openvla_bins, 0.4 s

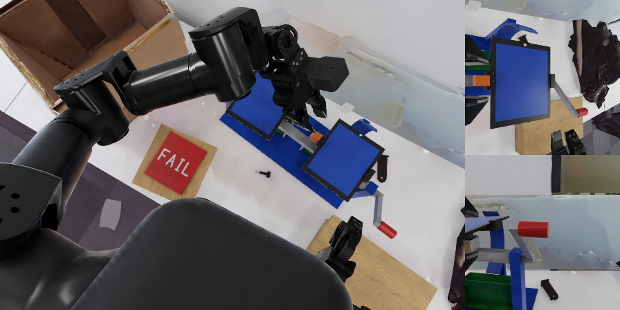R 262 158 665, 54 -73 42, -14 42 90, 37. L 179 -76 651, 55 57 61, -62 77 -16, 35. Camera 966, 0 -20 -98

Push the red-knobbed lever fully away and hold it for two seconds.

150 144 117 106 113 139 100 129 127 126 128 128 128 84
